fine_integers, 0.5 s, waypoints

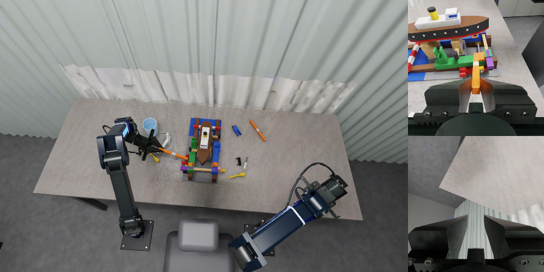R 141 -467 315, 32 -51 -80, 83 55 -2, 25. L 369 203 169, -11 -81 -57, -99 12 2, 12. Camera -82 -27 1173, 47 2 -88, 4 -100 0
14099,-46743,31513,12007,22480,-4238,2502,36900,20295,16943,15306,-17118,7803,1164

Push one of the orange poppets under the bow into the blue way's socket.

14065,-46777,31585,12038,22496,-4192,2585,36118,17076,15274,15438,-15181,8102,0
